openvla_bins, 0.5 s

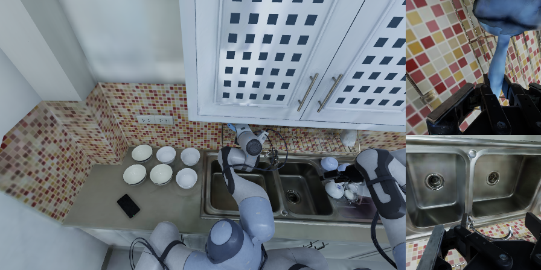R 590 215 855, -32 43 85, -95 -19 -26, 88. L 221 -22 1093, 2 -22 98, -42 88 21, 24. Camera 1345, 0 -67 -74

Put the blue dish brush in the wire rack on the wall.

128 128 128 128 128 128 255 129 125 145 126 122 143 0
